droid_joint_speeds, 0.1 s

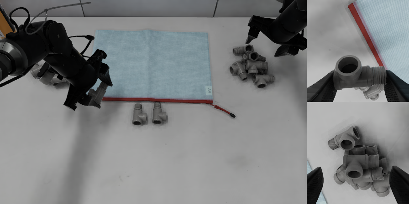R joints 2 135 -119 6 68 19, 524 -280 93, 23 13 -97, -35 -92 -21, 76. L joints -17 114 -82 -20 56 -69, 379 128 86, 3 -31 -95, 89 -43 17, 54. Camera 38 -5 703, 46 1 -89, 2 -100 0

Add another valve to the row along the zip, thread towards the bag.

[-0.02, -0.01, 0.03, 0.06, -0.03, -0.01, 0.23, -0.15, 0.21, -0.04, -0.26, -0.08, -0.66, 0.87]
